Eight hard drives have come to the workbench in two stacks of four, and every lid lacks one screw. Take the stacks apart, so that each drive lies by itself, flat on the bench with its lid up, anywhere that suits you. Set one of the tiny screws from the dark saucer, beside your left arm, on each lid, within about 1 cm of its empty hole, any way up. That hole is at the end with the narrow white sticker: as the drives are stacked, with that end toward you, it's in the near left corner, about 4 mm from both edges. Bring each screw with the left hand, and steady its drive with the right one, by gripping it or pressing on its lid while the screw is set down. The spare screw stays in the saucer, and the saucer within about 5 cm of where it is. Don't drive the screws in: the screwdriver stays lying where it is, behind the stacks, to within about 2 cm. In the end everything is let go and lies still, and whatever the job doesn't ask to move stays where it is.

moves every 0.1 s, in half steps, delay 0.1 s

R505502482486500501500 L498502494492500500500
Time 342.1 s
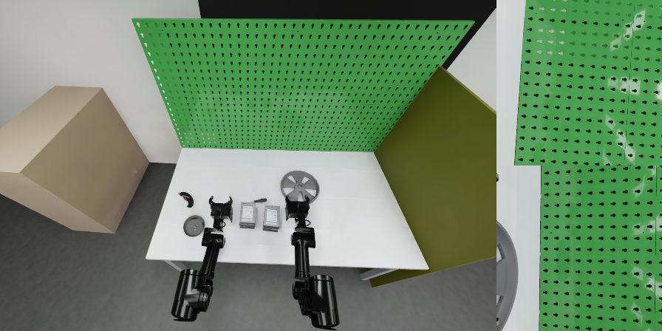C552 R580778413503502600600499498108e569769272 L459777412503488599600495497108e446772277

R510506463474502501500 L495504488484500501500
R515504449468502502500 L493502480478502503500e446500469
R517510445464502502500e556500459 L491502478476502503500e430494471
R517504445464502502500e571494470 L497500476476504505500
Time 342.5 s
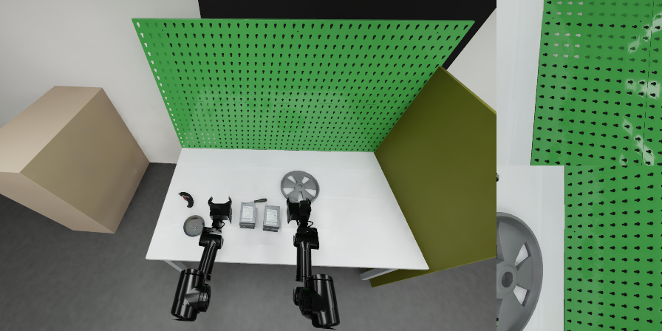C552 R582779405504525597600502495108e572769267 L457778409502504600600495498108e441772273

R517506445464498498500 L501502476476504503500
R517502447464500500500 L497500476476502503500e451490488
R517502447464502500500 L491498478476502503500e446486497
R512496451466502500500e535490524 L495498478476504505500
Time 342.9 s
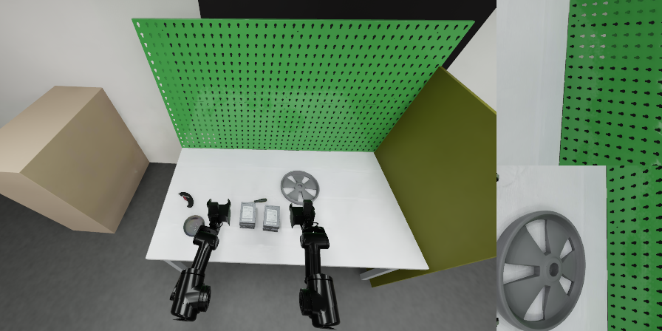C552 R585782393504551586600500496108e580768267 L456780405504523597600496497108e432770270

R508496456466502502500e532488536 L495500478476502503500
R502496458466502502500 L491498480476502503500
R492494460468502502500 L489496483478502503500
R464496466470502504500 L487494485478500503500
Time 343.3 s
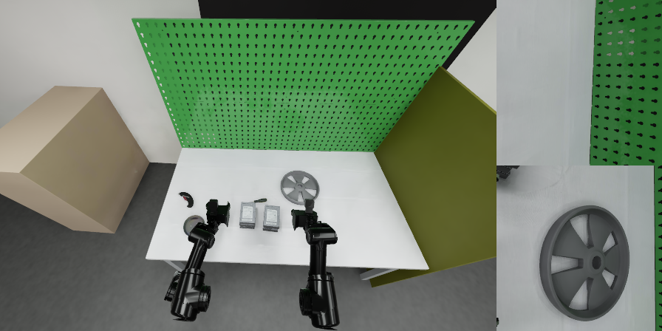C552 R585784382505572570600500493108e584766273 L456782400505541591600497495108e427769271

R456502464466500502500e555470551 L489496483476500503500
R442508465466502504500e534474548 L489494485478500503500e487492527
R428506468468502504500e508482548 L489492487478500503500e490492531
R417506478474500503500e494488540 L487494485476502503500
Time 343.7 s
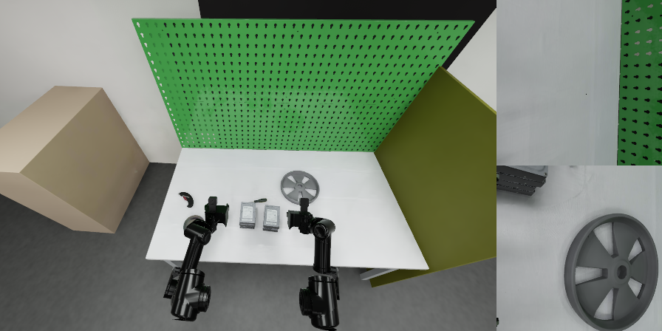C552 R576785378506582558600499491108e588763280 L454783395505558581600498495108e426768275

R413506488480500503500e488492533 L489492487478502503500
R418506500488500505500 L489492487478500503500
R430506504494502502500 L491494486478500501500
R426508502494500502500e535480520 L491494488478500501500e512490545
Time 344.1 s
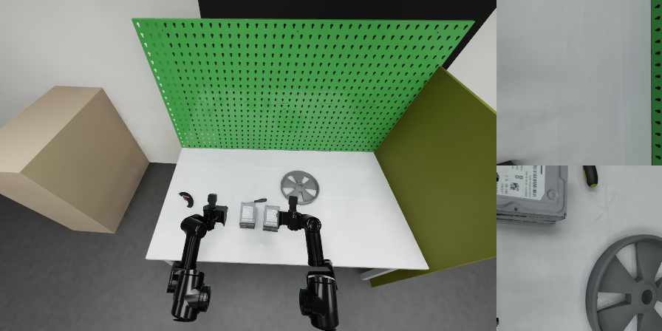C552 R560787376505587548599500490108e587762285 L453784391504572569600500494108e428767283

R436506501494500500500e555470527 L491496488478500501500e510488546
R478502503 L490496497486500501500
R484500507498502496500 L492496498490498499500
R470504504e519480523 L496500492488500501500e477484519
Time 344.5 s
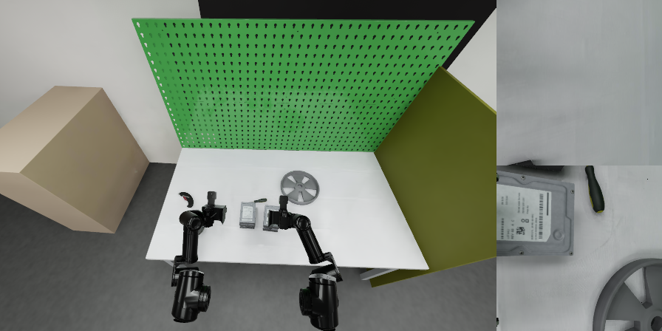C552 R550788376504589545599500489108e592758289 L452784388505580560600499494108e430765290

R470502502498500500500 L492502492488500503500
R482498505 L490504497490500503500
R488500503498502500500e515482517 Le476488507
R484502501e519480519 L496500498496500502500
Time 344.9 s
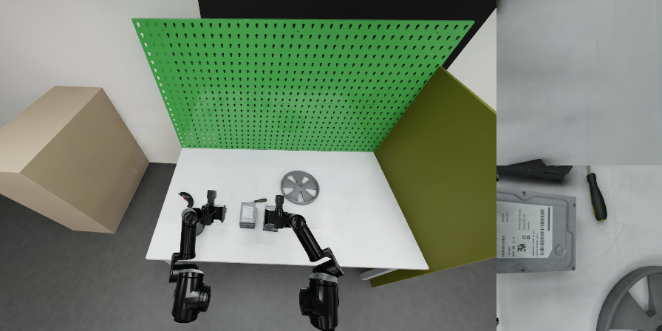C552 R543789376504590543599501489108e593756292 L451784387505584554600499494108e427763292

R494498504 L496502496494500502500
R490498505498500498500 L500502498e468484504
R486502501 L500500498496500500500e456480502
R484500501e509486516 L494504494494502504500
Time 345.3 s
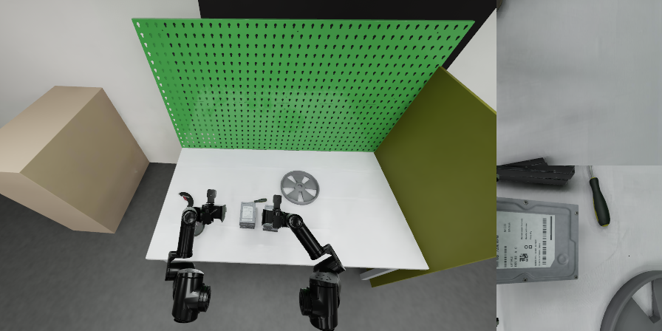C552 R542789376505590543599500489108e595754295 L451784386504585552600499494108e423760293

R484500501e513484515 L498504496
R498498504 Le478488501
R502496504 Le480488501
hold
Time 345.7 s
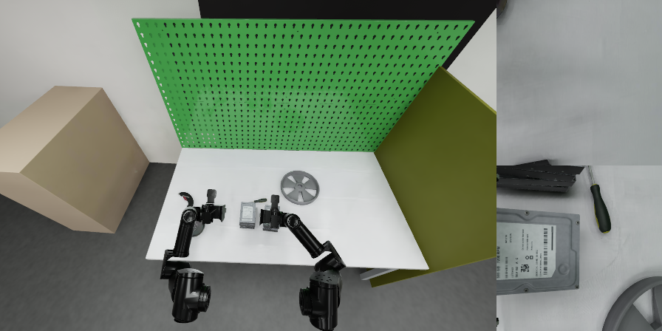C552 R540789376505590543599500489108e596752297 L450784386503586550600500493108e419758294

hold
hold
hold
hold
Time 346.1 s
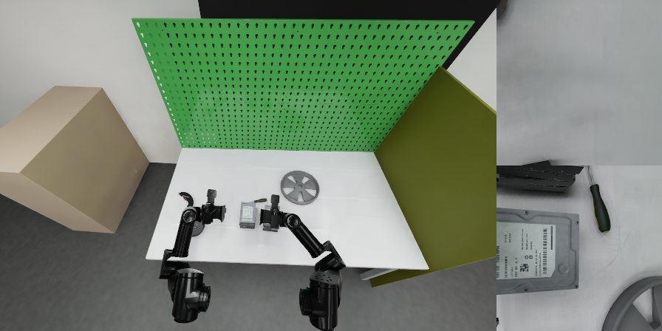C552 R540789376505590543599500489108e596752297 L450784386504586550600500493108e418758294

hold
hold
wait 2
R503524514 L510502497498500500500
R507546526498502500500 L518502497
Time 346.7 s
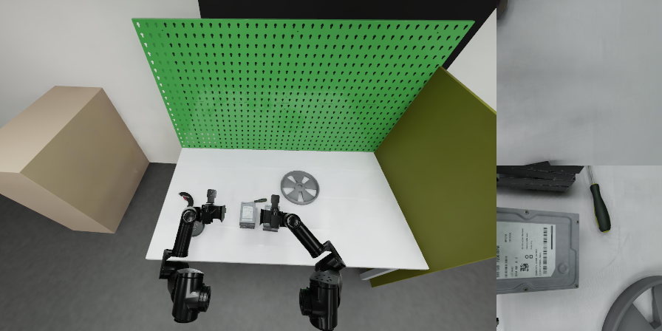C552 R540791377504590543599501489108e596752297 L451784386503587550600500493108e418758294

R509556526 L528506499e486490505
R503552524 L534506498498500500500e480486505
R501548518e498494508 L532506494
R499542512e500494508 L532506494498500500500
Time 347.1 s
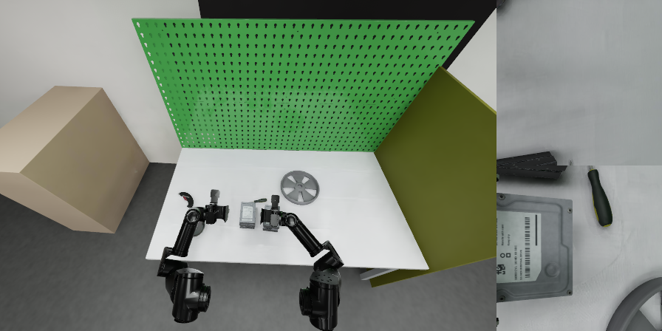C552 R540802382504591541599501488108e595752298 L457785385503587549600500493108e416756295

R503522510502500500462 L536506496e496494508
R504508506502500500462 L538506496e493490510
R502502502500500500470 L532506494498502502500
R502500500500500500472 L534504494
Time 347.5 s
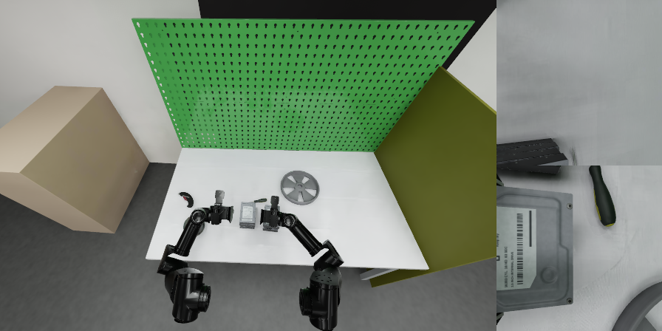C552 R541805383505591542599500488099e595751299 L463786384503588548600500494108e417756296

R502498500500500500472 L536504498498500500500
R502494500500500500472 L536506496
R499476490 L536506496e505494514
R495458482 L536506496498498500500e501492516
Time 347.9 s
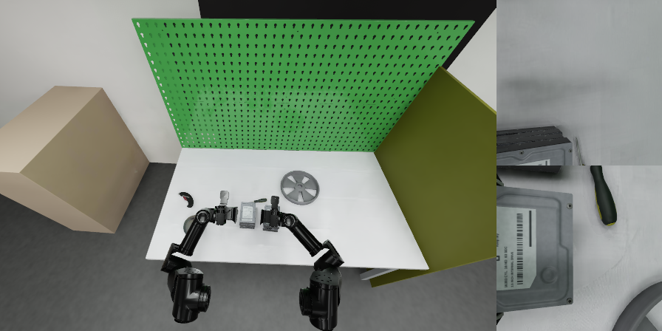C552 R541804381505591541599499488099e595751298 L470787384504588547600499494108e420757297

R486468463 L534504496
R483488445 L534504498
R482502431e524508465 L536506498498500500500
R482502431500498500490e526504467 L536506496e509494516
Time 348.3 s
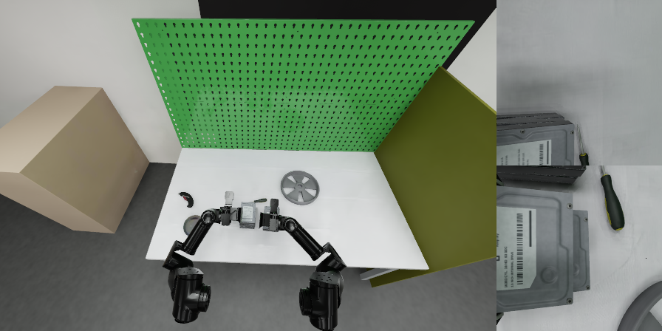C552 R538800372505591542599500488099e598753294 L477788383503589546600500495108e422757300

R487500435 L536504496498500500500e505492518
R487498437500498500490 L532504496
R485500433 L532506496498500502500
R482500431 L536506496
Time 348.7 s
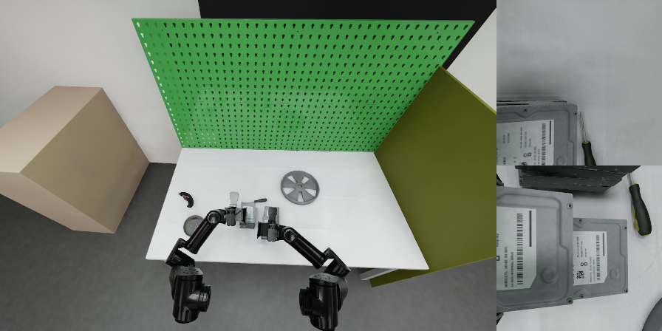C552 R535799358505591542599500490099e601755287 L484789382502589545600500495108e424756302

R482504431500498502490 L536504498e511492517
R482506431e519500471 L536504498498500500500e507490520
R485518437500498500490e517500473 L532506496
R489528446 L532506496
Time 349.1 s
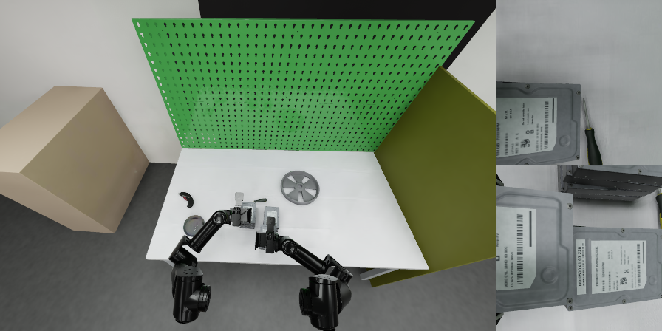C552 R531801345504591542600500491099e603756280 L490790381502590544600500495108e427756305

R492546464 L536504496498500500500
R493558474 L534504496e513492517
R499538488 L524502499e499486518
R498530496 L514502499
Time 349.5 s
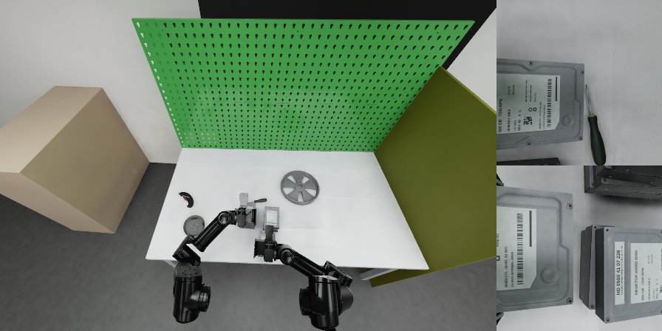C552 R531811339504591541600500491099e603757275 L497791380503590543600499495108e430756306

R496530504 L510502501498500500500
R498532500 L514502499
R496526500 L514500499
R496514502 L508502500e493486512
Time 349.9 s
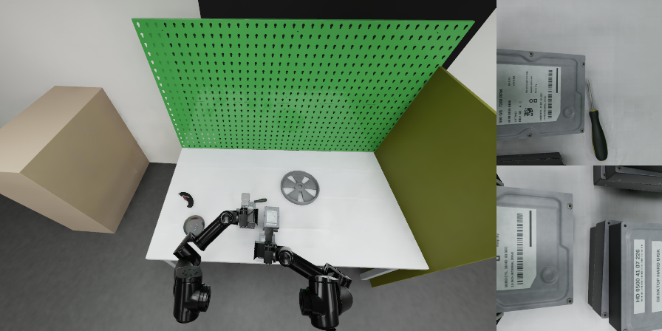C552 R531817339504591542600500491099e603758274 L499792380503591542600499495108e431754308

R496510502 L504502500e489482515
R496510502 L500500502
R496512502 L506498500
R496512502 L506500500
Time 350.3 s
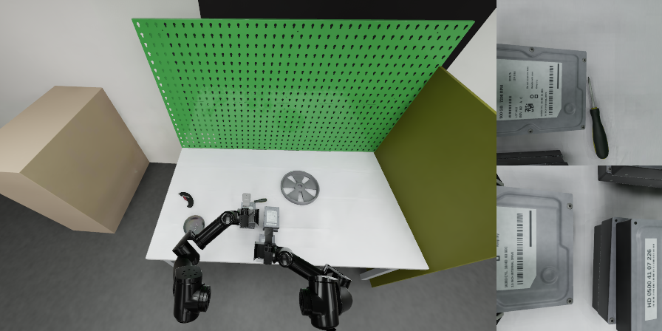C552 R531820339504591542600500491099e602759274 L500792380502591542600500495108e429753310

R496510502 L508500500e497486512
R496510502 L508500500e493484516
R496504502
R496500502
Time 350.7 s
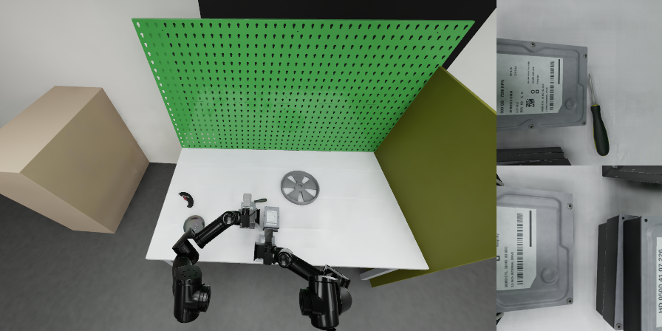C552 R531822339504591541600500491099e602759274 L501792380503591542600499495108e429751311

R494496502
R496496502
R496496502
R496496502
R496496502
R498498502
hold
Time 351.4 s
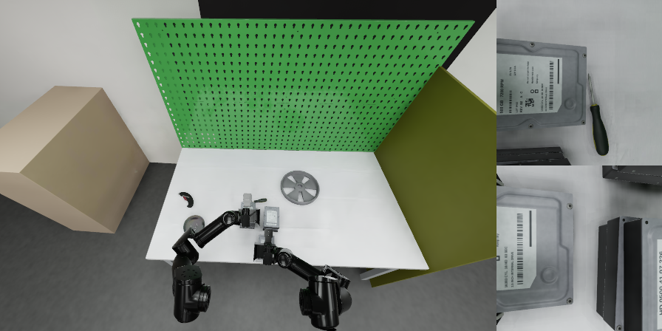C552 R530822339504591542600500491099e601759273 L501792380503591542600499495108e429751312

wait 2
R500504502 L501516520
R500506502 L502532538
R500508500 L500544536
R500510500 L503546528
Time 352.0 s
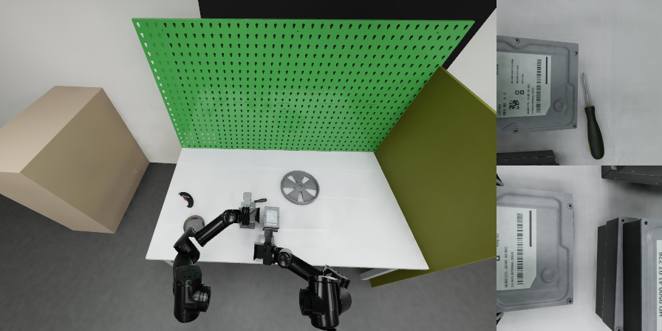C552 R530823340504591542600500491099e601759273 L501797386503590543600499495108e431750313

R500508498500498500514 L503544518
R500506496500498500510 L501540512
R502504496498500498508 L500524504498500502461
R504506496 L502510500498500502461
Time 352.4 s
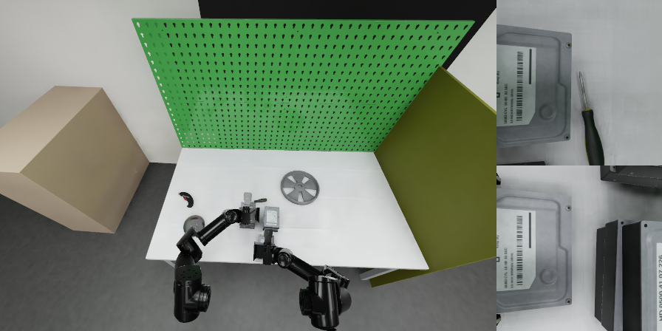C552 R530823340503590543600501491108e601759274 L501805388503591542600499495101e433750314

R502500496 L502502500500500502469
R502494496 L500502500500500500471
R502480498 L500500500500500500471e494492506
R504472500 L500496500500500502471e494490508
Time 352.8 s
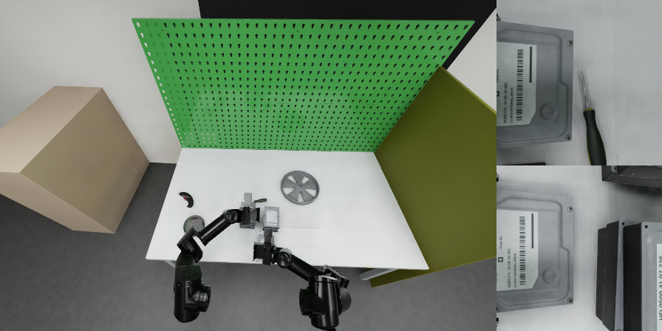C552 R530821339503591542600500491108e601759274 L501805388503591542600499495099e433750314

R504464502 L492478490
R504460500 L483460483
R504458504 L468468470
R506458508 L458484456
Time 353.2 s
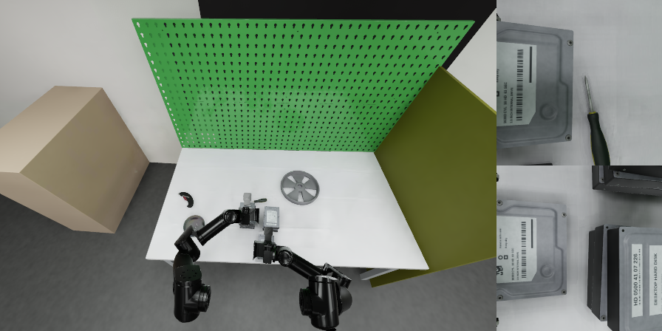C552 R530813339503591542600500491108e602758275 L498800385502591542600501495099e428749312

R509460516 L449498445
R509462522 L451498444500502498490
R512466529 L451496446
R512470533 L451496446
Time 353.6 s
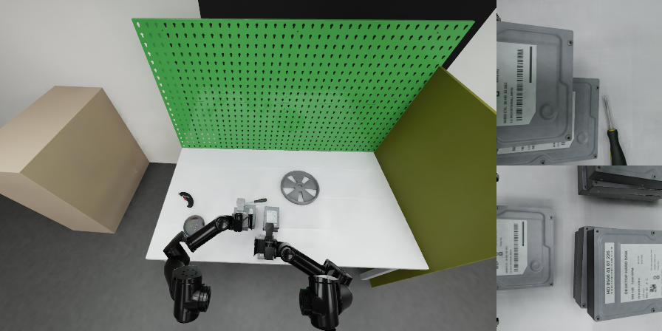C552 R531805343503591542600500491108e603757278 L488800374502591542600501494099e416749305

R514478539 L453498444e434476463
R516484541502502500500 L453498444e434470463
R516488545 L451498444
R514492543 L451498442500502500490
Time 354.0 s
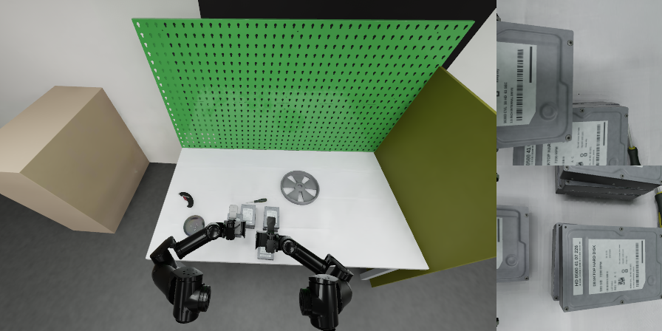C552 R533801351503590543600501491108e604755283 L478800363502591542600500494099e404745297

R514494545 L451498444
R514494545500502498500e504480538 L449498447500502498490
R514494545e506476540 L453510446
R516492547 L453522450
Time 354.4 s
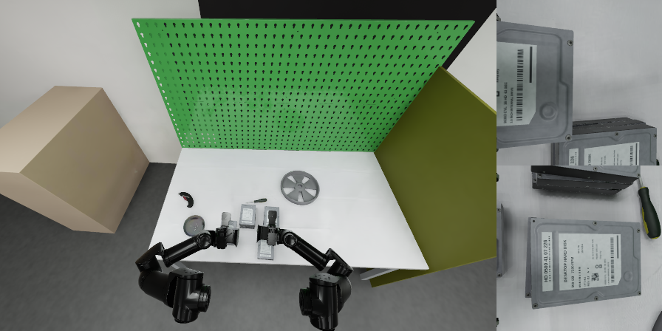C552 R535800359503591542600501490108e604752289 L469800352504590542600500492099e394739288

R519492549500502498500 L468546460
R516494543 L479558473
R509494528 L489542481
R507496522 L495534490
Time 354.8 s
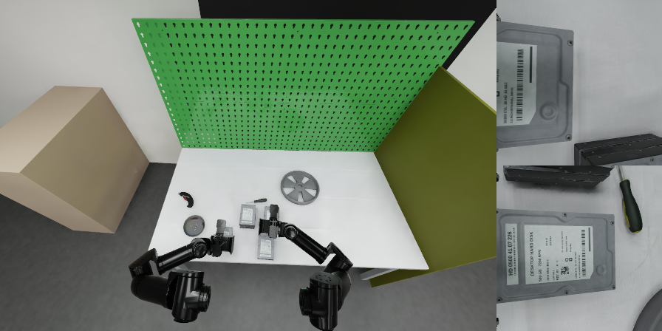C552 R538799368505590543599500489108e604749294 L464810346503591542600500492099e391737283

R505498522e505482522 L500534500
R507496522500502500500e507480524 L502536500
R511496519 L504530498
R511500511 L504516500
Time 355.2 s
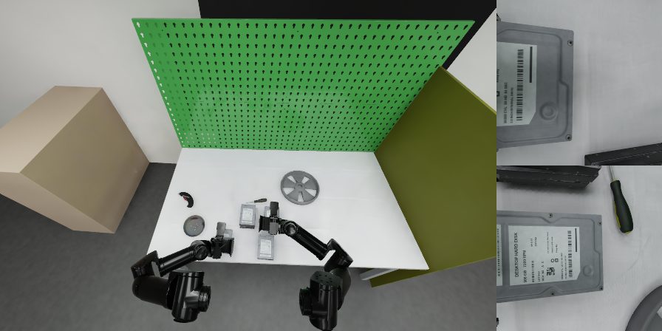C552 R539798372504590543599501489108e604747297 L463816346503591542600500492099e392739282

R506502506 L504512500
R504504504 L502512502
R504502506 L502514500
R504502506e507484514 L504514500
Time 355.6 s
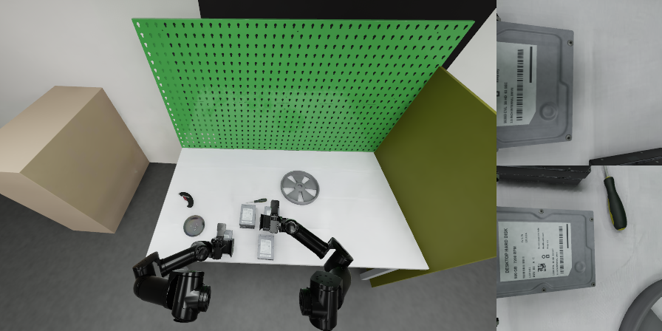C552 R540798373505590543599500489108e605745298 L463819346503591542600500492099e393741282

R502502506e509482516 L504512502
R510500509 L504512502
R508500508 L502508502
R506502500 L504502500
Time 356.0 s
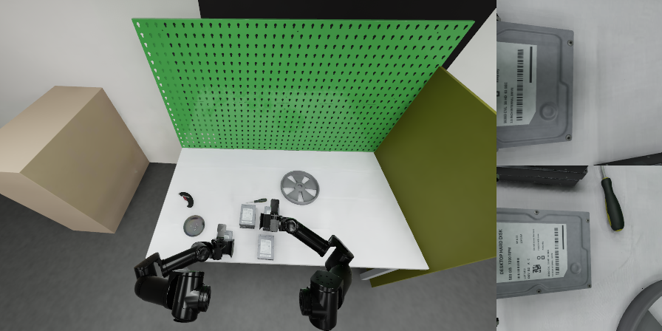C552 R540798374504590543599501489108e605744300 L463822346503591542600500492099e393742281

R504504498 L504498500
R504504498 L504498502
R504504498 L504496502
R504504498 L504496502
R504504498 L502496502
hold
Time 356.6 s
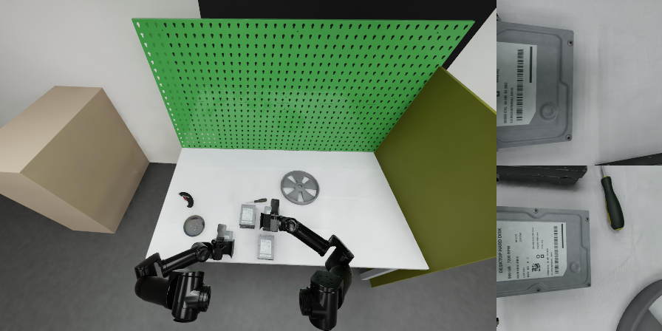C552 R540798374504590543599500489108e605743301 L464822346503591542600500492099e393742281

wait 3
R503516520 L500504500
R506532542498496500500 L500508500
R504540546500494500500 L498510500
R500538540 L500510500
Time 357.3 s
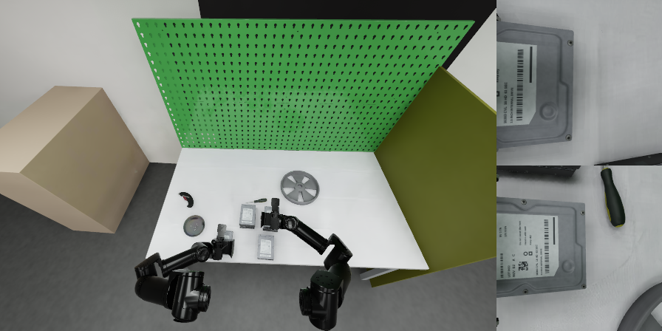C552 R542804380503591542600500491108e603743302 L464823346504591542600500492099e394742281

R497540524 L500508498500500502514
R497538516 L502506498500502500509
R494522508500498500462 L502504498500500500508
R496506502500500500462 L498504496
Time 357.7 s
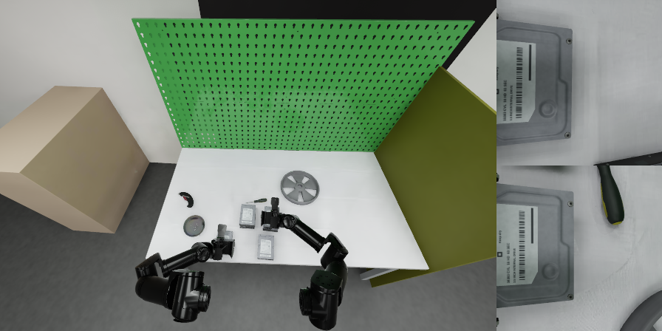C552 R541811383503591542600500492101e600744304 L464823347504590543600499492107e394743281

R498500502502500500470 L498498496
R500500502502500500472 L500494496
R500498502500500500472 L498474496
R500494502500500500472 L496458500
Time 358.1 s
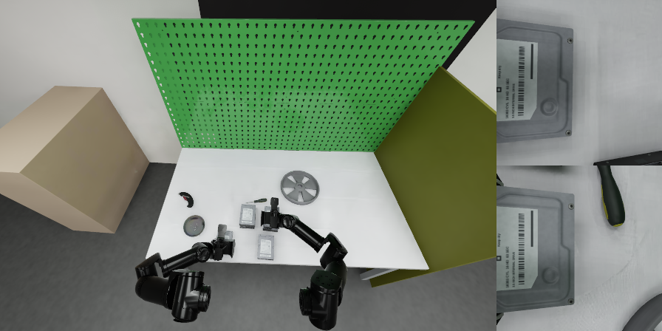C552 R541811384503591542600500492099e600744304 L464821346504591542600499492107e393741282

R504476492 L498444506
R507458482 L502440506
R516466465 L509440514
R528484451 L517444521
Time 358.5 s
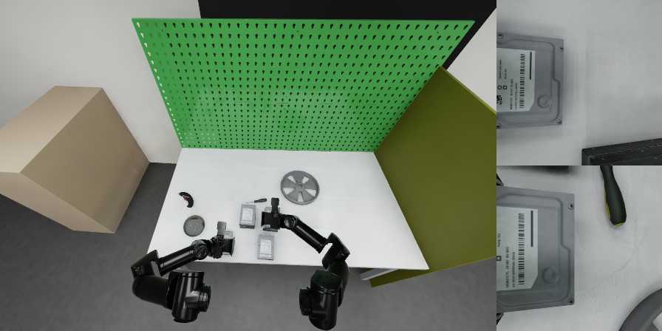C552 R542806380503591542600500492099e604743301 L465810347503591541600500492107e392739283

R533500438 L528454531
R533500438 L538462536
R533498438 L544476542
R535498438 L544484546
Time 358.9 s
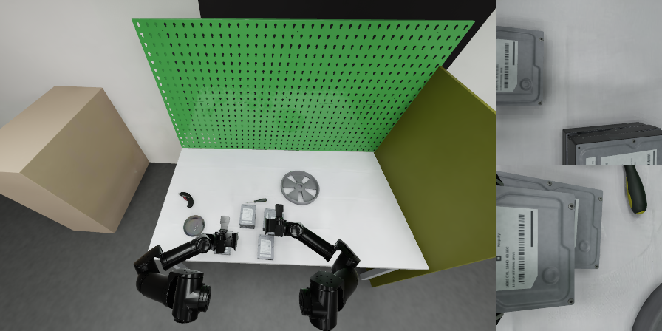C552 R548806367503591542600500492099e613742293 L471802353503591542600500492107e396741289

R535498438 L546490544500498500500
R535498438 L548494542
R535498438 L548494542
R535498438 L546494542
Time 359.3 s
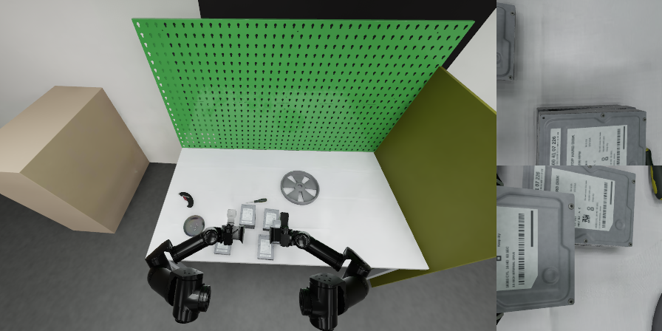C552 R554806354503591542600501492099e621739283 L481801361503591542600500493107e405746296

R533500438 L546494544500498500500
R533502438 L548494542
R529518444 L548494542
R528534451 L544496538
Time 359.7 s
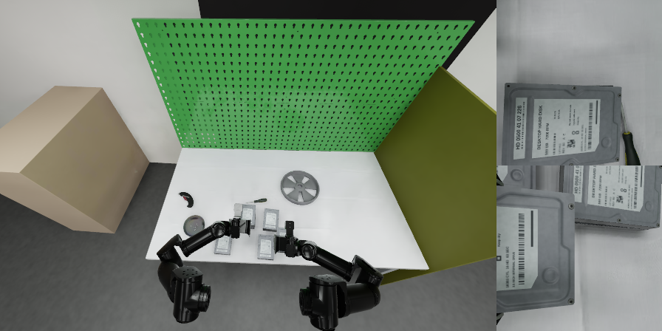C552 R560808343503591542600501492099e627735275 L490799370503591542600500494107e414749304

R516526467 L527498525
R507526482 L523498519500498500500e519488527
R500528494 L523500521e519486529
R502532494 L523498521
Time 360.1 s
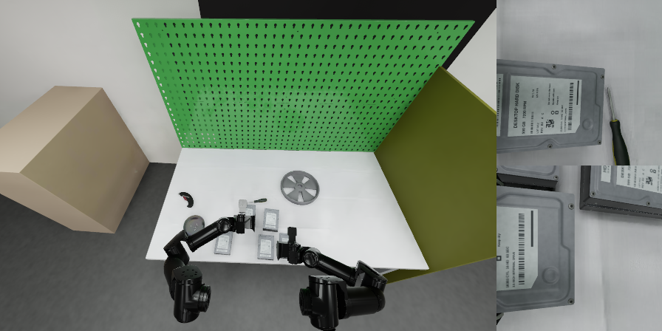C552 R563814338504591542600500492099e628734271 L496799375502591542600500495107e420749309

R498524496 L521498517
R496512500 L512500509
R494508500 L510502505
R494510504 L508502506
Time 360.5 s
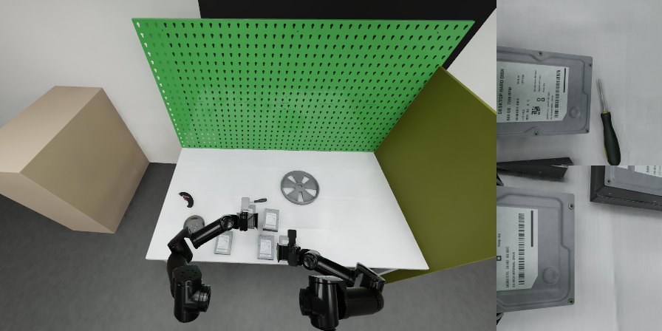C552 R563818337504591541600500492099e627736270 L498798378502590543600500495107e423747312

R496512502 L510502505e507488516
R496512502 L510502507e505484518
R494512502 L506500510
R494510504 L506500508
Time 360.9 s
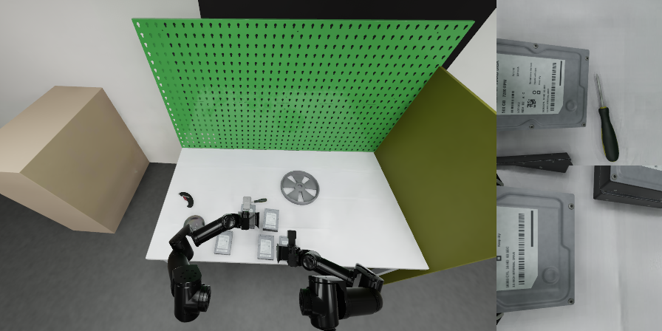C552 R563822337504591541600500492099e627737270 L500798379502590542600500495107e424746314

R494504504 L506502504
R496498504 L502504500
R496496504
R496496504
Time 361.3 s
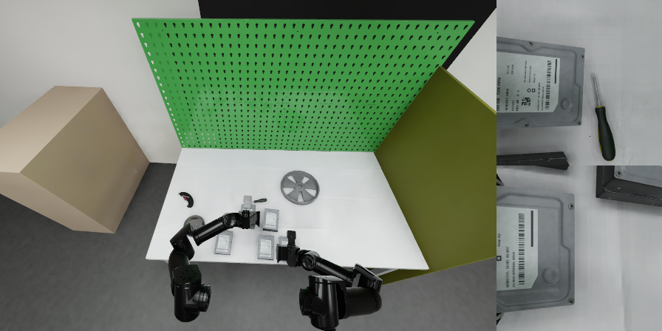C552 R563822337503591542600500492099e626738270 L501798380502591542600500495107e425746315

R496496504
R496496504
R496496502
R496496502
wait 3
R500502502 L501518516
R500506500 L502534534500504500500
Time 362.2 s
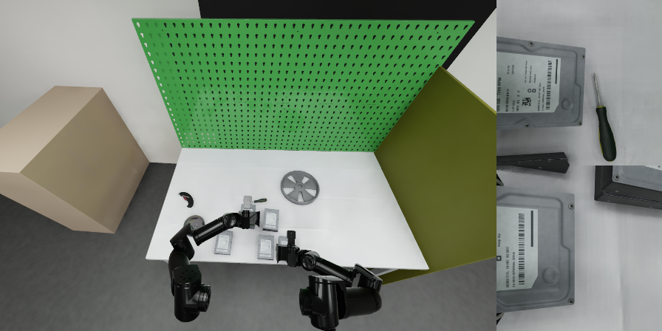C552 R562822337503591542600500492099e626738270 L501799381503591542600499494107e426746315

R502510500 L498542536
R502510498 L498542530500502502500
R500508498500500500514 L499542520
R500506496500500500510 L497538514
